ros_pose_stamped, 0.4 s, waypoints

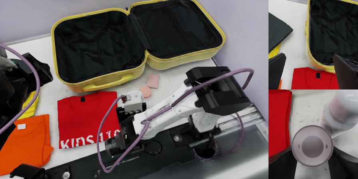R 138 -75 55, 85 -14 -51, -15 -99 2, 48. L 293 202 268, 97 -8 -24, -2 -97 25, 91. Camera -117 -8 719, 47 -15 -87, -31 -95 -1
right_pose: {position: {x: 0.1376, y: -0.0754, z: 0.0554}, orientation: {x: 0.866, y: -0.057, z: 0.494, w: 0.047}}
right_gripper: {position: 0.0484}
left_pose: {position: {x: 0.2931, y: 0.2024, z: 0.2675}, orientation: {x: 0.783, y: 0.069, z: 0.609, w: 0.105}}
left_gripper: {position: 0.0906}

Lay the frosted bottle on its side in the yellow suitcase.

right_pose: {position: {x: 0.1433, y: -0.0270, z: 0.1546}, orientation: {x: 0.877, y: -0.098, z: 0.468, w: 0.034}}
right_gripper: {position: 0.0301}
left_pose: {position: {x: 0.2931, y: 0.2024, z: 0.2676}, orientation: {x: 0.783, y: 0.069, z: 0.609, w: 0.105}}
